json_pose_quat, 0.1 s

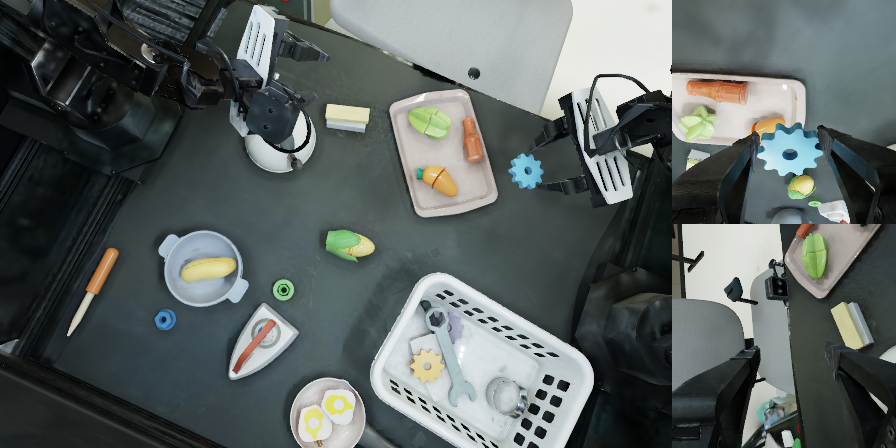R -119 -143 204, -55 60 -58, 68 -8 -73, 47. L -157 200 125, 8 -24 -97, 76 64 -10, 44. Camera 151 0 756, -17 -7 -98, -40 92 1
{"right": {"position": [-0.119, -0.143, 0.204], "rotation": [0.453, -0.731, -0.507, 0.063], "gripper": 0.047}, "left": {"position": [-0.157, 0.200, 0.125], "rotation": [0.087, 0.415, 0.901, -0.096], "gripper": 0.044}}

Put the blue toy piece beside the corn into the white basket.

{"right": {"rotation": [0.454, -0.730, -0.507, 0.062], "gripper": 0.048}, "left": {"position": [-0.082, 0.218, 0.133], "rotation": [0.066, 0.356, 0.930, -0.055], "gripper": 0.000}}
